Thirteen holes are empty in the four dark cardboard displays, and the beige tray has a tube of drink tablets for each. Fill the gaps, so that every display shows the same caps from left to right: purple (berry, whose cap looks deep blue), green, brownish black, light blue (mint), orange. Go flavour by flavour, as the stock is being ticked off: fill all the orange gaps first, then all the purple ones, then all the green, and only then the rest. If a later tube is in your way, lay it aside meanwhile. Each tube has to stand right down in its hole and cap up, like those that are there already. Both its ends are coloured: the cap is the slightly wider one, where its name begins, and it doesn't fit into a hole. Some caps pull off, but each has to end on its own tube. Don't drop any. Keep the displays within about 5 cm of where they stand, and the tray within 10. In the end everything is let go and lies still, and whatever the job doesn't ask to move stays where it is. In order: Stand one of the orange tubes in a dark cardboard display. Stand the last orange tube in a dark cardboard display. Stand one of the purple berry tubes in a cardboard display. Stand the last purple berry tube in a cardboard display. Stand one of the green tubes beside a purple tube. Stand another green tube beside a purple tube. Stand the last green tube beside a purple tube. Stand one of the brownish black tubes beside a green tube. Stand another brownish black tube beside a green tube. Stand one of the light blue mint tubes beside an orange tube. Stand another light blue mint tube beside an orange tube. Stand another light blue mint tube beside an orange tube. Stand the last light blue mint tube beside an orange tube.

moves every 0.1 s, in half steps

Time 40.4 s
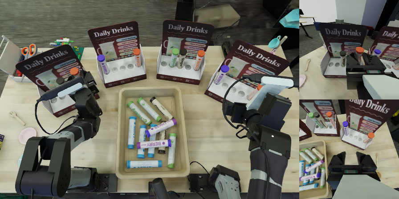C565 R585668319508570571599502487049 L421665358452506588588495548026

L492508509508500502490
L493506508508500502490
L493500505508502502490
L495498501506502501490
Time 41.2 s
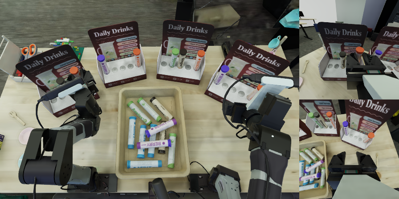C565 R585668319508570571599502487049 L420666359453502588588494547026

L499504497
L498506496
L499508495
L500508496
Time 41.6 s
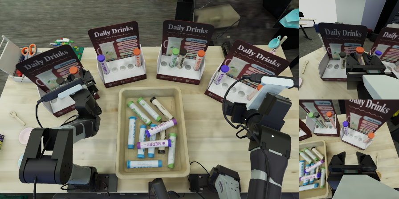C565 R585668319508570571599502487049 L420665359453501588588493547026

L499508497
L500504500
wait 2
L499506502
L501508503
L501510503497500501490
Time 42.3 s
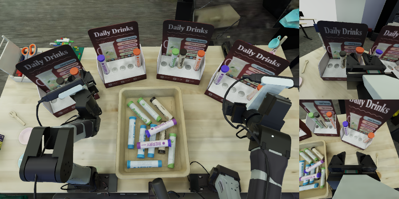C565 R585668319508570571599502487049 L420667359453503588588494547026

L501508503
L501506503498500499490
L501510503497500501490
L501512503496500500490
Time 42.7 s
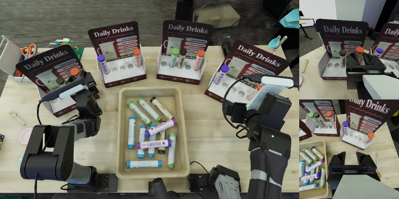C565 R585668319508570571599502487049 L420669359453504588588495547026

L501516503
L500520507494498499490
L499522509494500499490
L500514507
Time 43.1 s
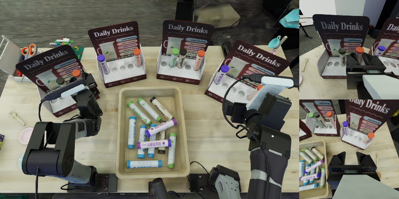C565 R585668319508570571599502487049 L420673360453507588588497547026

L501508510498500499490
L499508509497498501490
L500510512
L500508512497498501490
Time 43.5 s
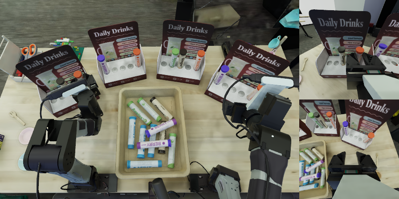C565 R585668319508570571599502487049 L420676360453509588588498547026

L499504513
L500498512
L499498509
L500498507
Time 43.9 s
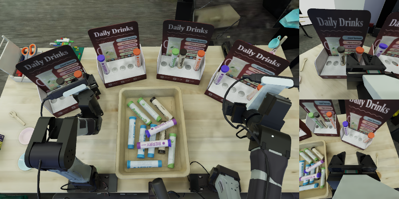C565 R585668319508570571599502487049 L420676361453509588588498547026

L500498507
L500498507
L500498507
L499498506
L500498504
hold
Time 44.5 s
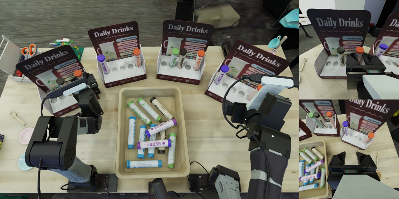C565 R585668319508570571599502487049 L420676362453509588588498548026

hold
hold
hold
hold
hold
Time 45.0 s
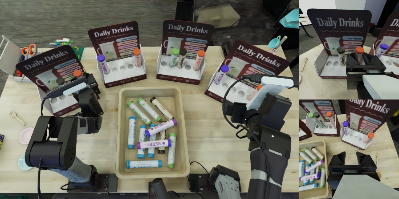C565 R585668319508570571599502487049 L419676362452509587588499548026

L500498500499500497514
L500498500501500498514
L501498498501500498511
L500502496
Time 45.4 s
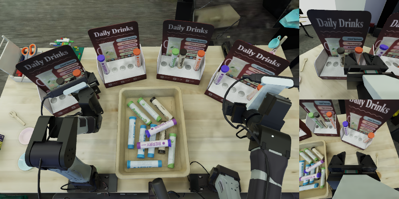C565 R585668319508570571599502487049 L419675362452509587588498548038

L500502496
L500502496
R495506501495496497494 L504500481
R487514502490490494494 L506500469
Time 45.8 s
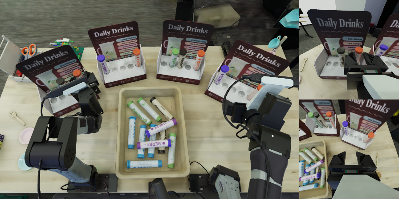C565 R585669319508571570599502487046 L419675361452509587587498548038

R471510502485480489500 L513502457
R457502498485468487500 L522504455500498500500
R447488495487460483500 L529510445497498501512
R443482490488456481500 L530510436497498501512
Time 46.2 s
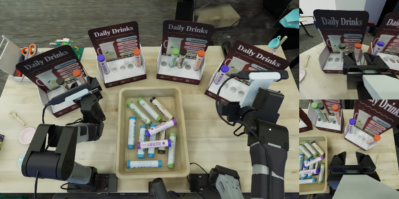C565 R580669320502575567600496502044 L423676354452509587588498548046

R436484486487452479500 L524500442496498500506
R436488484484452479500 L519492455493498500500
R438494480482452478500 L510490475485504498500
R443498479481454477500 L503500483476508498500
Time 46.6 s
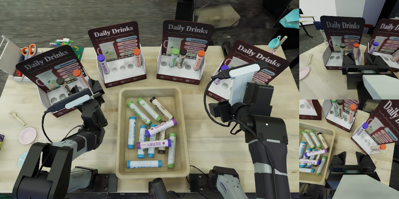C565 R570666321493578562596487526044 L427670348453509588588496547049

R444502477481452477500 L497514482465514496500
R445502475481452477500 L496524484458518497500
R448502474481452477500 L493532473452522495500
R448500474481452477500 L496540467448526493500
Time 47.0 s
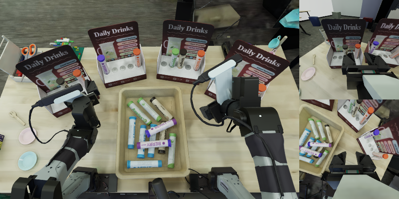C565 R561666321487584553585481550044 L424666345458520589590499543049

R449500473481452477500 L500542456445528491500
R450502471481452477500 L505540447443530490500
R451504469481452477500 L511536437443532488500
R452504468479452476500 L513532426443532488500
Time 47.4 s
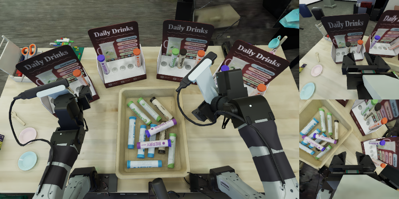C565 R552665321484589543568478570044 L421665337468539586594502534049

R452504468480452475500 L518532418444532486500
R453504466482452476500 L522530411445532484500
R457504463482452476500 L526530416451530485500
R458504462482452476500 L529528422455530486500
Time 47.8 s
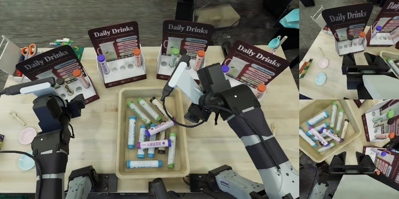C565 R542665320484593533547478585044 L419664326478558579596502526049

R457504463480452475500 L532526437465526489500
R458506462480452475500 L530520453474522489500
R460508461480452475500 L527516469483518493500
R462510457480450475500 L520508481489514496500
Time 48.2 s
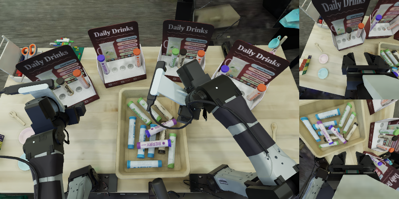C565 R532665318486596523523480595044 L421667320486568572598500519049

R462510457481450473500 L514502492495510497500
R462510457481450473500 L509496496497508498500
R463512456481450473500 L507496500
R465512457481450473500 L505494499
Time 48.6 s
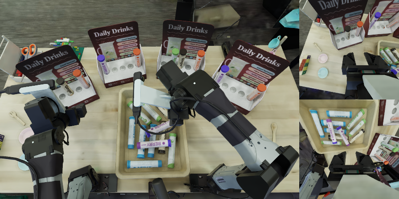C565 R522666316491598515497485599044 L422667319488569572599500517049

R466516455481450473500 L504498500
R466520455482450471500
R466528455482452471500
R471530458482454471500
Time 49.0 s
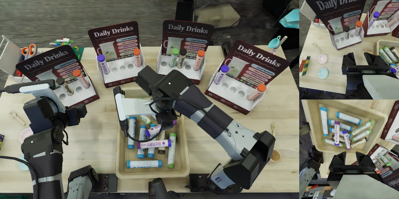C565 R511670313497600509473491596044 L423667319490569571599499515049

R488522465485466478500
R498522471488478481500
R505522475490486485500
R504526477492488486500
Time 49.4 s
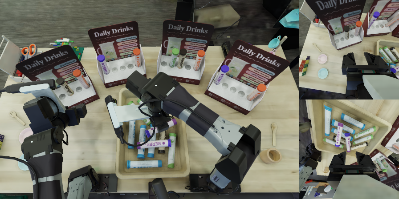C565 R507673312501600506463495593044 L423667319490569571599499515049

R504528477491488488500
R506530478491490488500
R510524478491492488500
R510526478491494488500
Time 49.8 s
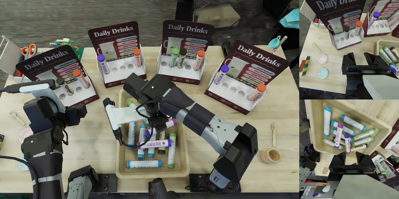C565 R505675312501600506461495592044 L423667319490569571599499515049

R511526476491494488500
R511530476491494488500
R511530476491496488500
R513524477493496489500
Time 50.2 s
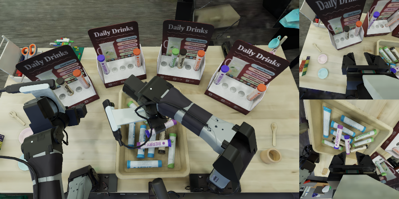C565 R505678312501600506461495592044 L423667319490569571599499515049

R513518477493496489500
R516514477493496489500
R516512477491496488500
R518512476491496488500
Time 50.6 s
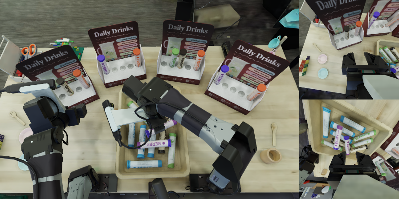C565 R504679313501600506460494592044 L423667319490569571599499515049

R518512476491496488500
R518510476491496488500
R518508480492498491500
R514504487495500493500
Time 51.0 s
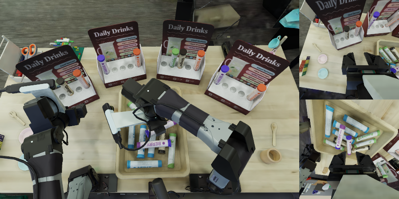C565 R506680310505600503459499591044 L423667319490569571599499515049

R508502493
R504500498
hold
hold
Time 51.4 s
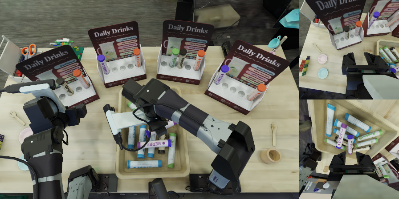C565 R507680309507600502459501591044 L423667319490569571599499515049

hold
R493512500
R488524500
R481552496
R473564498
R473556503504502505500
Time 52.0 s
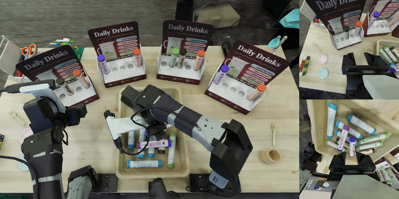C565 R506688307510599500458504591044 L423667319490569571599499515049

R467548509505502507500
R468538512506502510500
R472536509506502510500
R475530507505502507500
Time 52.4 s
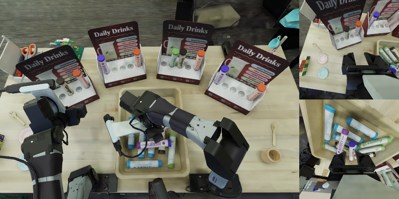C565 R504695306510600501457504590044 L423667319490569571599499515049

R476524505505502507500
R478520506505502507500
R482520503503504506500
R484518504503504506500
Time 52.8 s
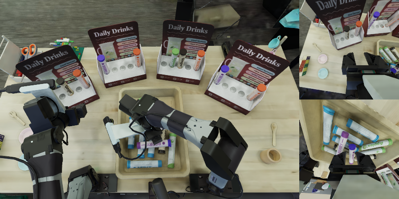C565 R503698306509600501457503590044 L423667319490569571599499515049

R484518504503504506500
R485518503503502506500
R485512505503502506500
R485508505501502505500
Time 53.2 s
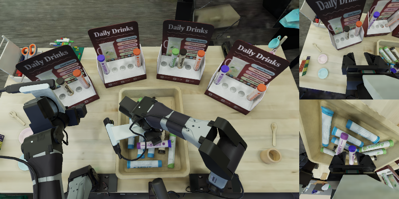C565 R503700306508600502457502590044 L423667319490569571599499515049

R486504504
R488502505
R489500503
R488500505501502505500
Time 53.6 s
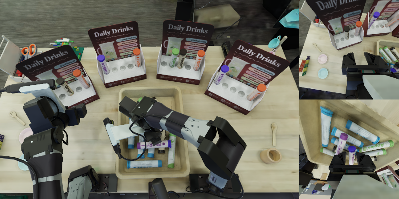C565 R502701306508600502458502591044 L423667319490569571599499515049

R489500503
R490498501
R494498499
R497498498
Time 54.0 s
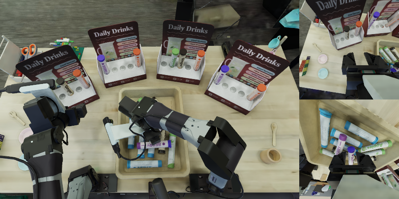C565 R501701306507600502458501591044 L423667319490569571599499515049

hold
hold
hold
hold
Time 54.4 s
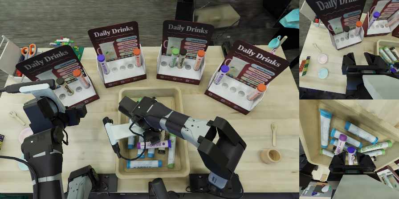C565 R501701306506600502458501591044 L423667319490569571599499515049

R500498500500500500466
R500498500500500500466
R500498500500500500483
R500498500500500500485
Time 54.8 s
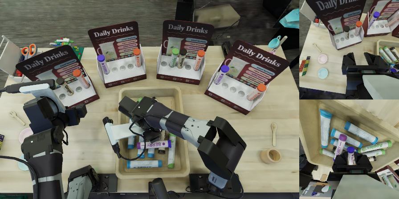C565 R501701306506600502458501591026 L423667319490569571599499515049

R500498500500500500484
R500498500500500500484
R496466502502500504490
R493434505506500506490
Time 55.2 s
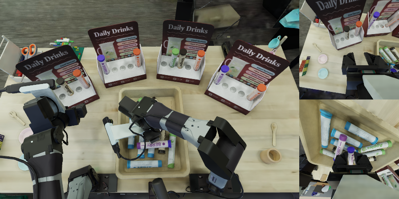C565 R501700306506600502458501591026 L423667319490569571599499515049

R493412512509504508490
R496400519514506508490
R504426525517516510490
R507456532522524510490
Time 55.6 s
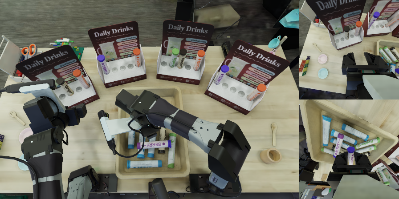C565 R498689308500600507462494592026 L423667319490569571599499515049

R506472541525530512490
R499474553530534515490
R493466563536538521490
R489458570541540526490
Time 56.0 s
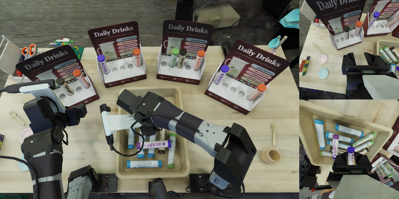C565 R498687312497599516476483596026 L423667319490569571599499515049

R488454576543542529490
R489450579543542529490
R490448585545544530490
R491446587545544530490
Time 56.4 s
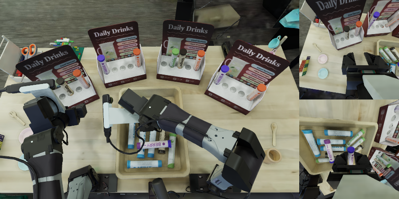C565 R497683318490594532495467594026 L423667319490569571599499515049

R495442589545546533490
R496438590545546533490
R498434591546548536490
R500430592548548537490
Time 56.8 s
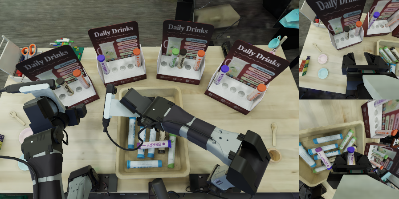C565 R497680325487587547516455588026 L423667319490569571599499515049

R503428592547548539490
R505424591547548539490
R508420590549548540490
R509416588550548541490
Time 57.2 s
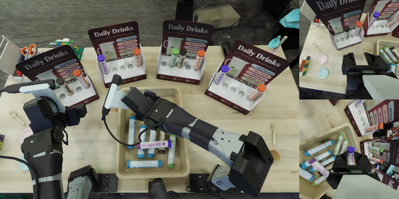C565 R497676332486578562538447576026 L423667319490569571599499515049

R514414587549550542490
R517410586548550544490
R523406585549550547490
R526406582549550547490
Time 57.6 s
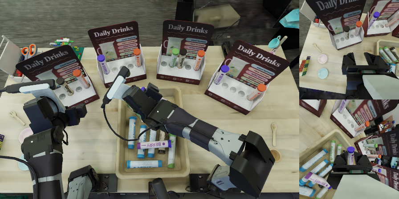C565 R499672339489566574558444559026 L423667319490569571599499515049

R530406580549550547490
R533402579549550547490
R538402578550550550490
R540406574550550550490
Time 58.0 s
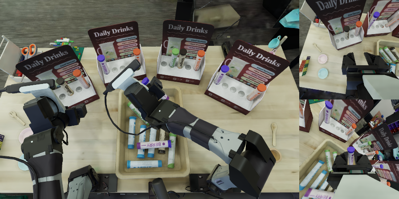C565 R501667346493553584576448539026 L423667319490569571599499515049

R547410571547548550490
R549410567547548550490
R552414567546548552490
R553420565546548552490
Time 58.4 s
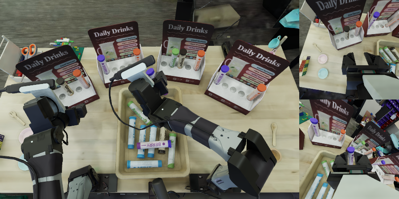C565 R506662353500541591590459518026 L423667319490569571599499515049

R554426566543548553490
R559434566542548552490
R559448569535546551490
R556456567531542550490
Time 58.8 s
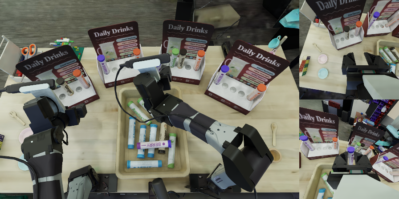C565 R511660360510532594597476498026 L423667319490569571599499515049

R543456553527532541490
R529452549528524532490
R516446548528518528490
R512448551528516523490
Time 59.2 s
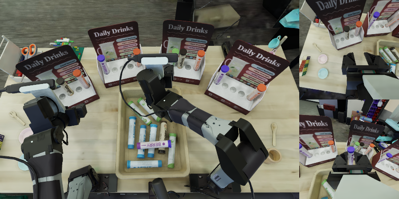C565 R514663365514531594598485490026 L423667319490569571599499515049

R513452549525516521490
R513452545526514519490
R511446537524512518490
R509446536525510517490
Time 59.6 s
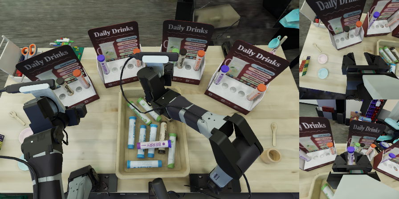C565 R514664368516529594598487488026 L423667319490569571599499515049

R507448536523510516490
R507450539524508514490
R507452536523508513490
R508448530521508512490
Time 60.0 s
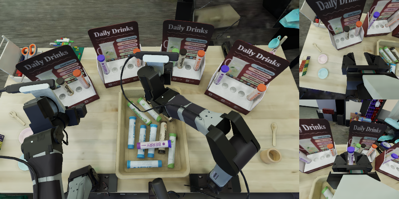C565 R514665371516528595599490487026 L423667319490569571599499515049

R510448527521508512490
R509446524520508509490
R510446522520508509490
R510448522520508509490
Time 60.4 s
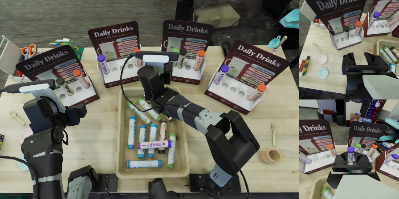C565 R514664371515527595599490487026 L423667319490569571599499515049

R511448520519508511490
R512452519517508510490
R509462512514506508490
R507474508510506506490
